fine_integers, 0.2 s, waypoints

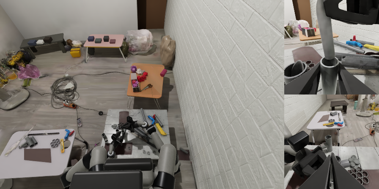R 378 110 158, -9 97 -22, 100 8 -6, 3. L 372 116 70, 84 -54 1, -54 -84 -1, 30. Camera -119 -55 1183, 63 0 -77, -2 -100 -1
37833,10973,15810,-13334,-13748,-9966,307,37218,11595,7022,18884,-5653,19076,3002

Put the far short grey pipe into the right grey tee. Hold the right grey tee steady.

37532,10991,15140,-13154,-13648,-9978,0,37208,11602,7026,18883,-5633,19084,1884
